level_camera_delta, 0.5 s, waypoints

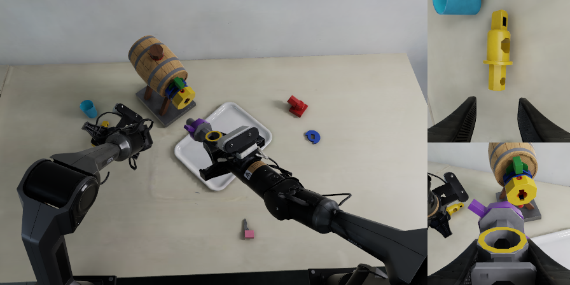R 1 643 318, -59 38 71, 80 16 58, 38. L -318 792 388, -63 72 29, 68 70 -22, 40. Camera 857, 0 90 44, 100 0 0

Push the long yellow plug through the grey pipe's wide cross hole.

R500500500500500500487 L468538517500500500499
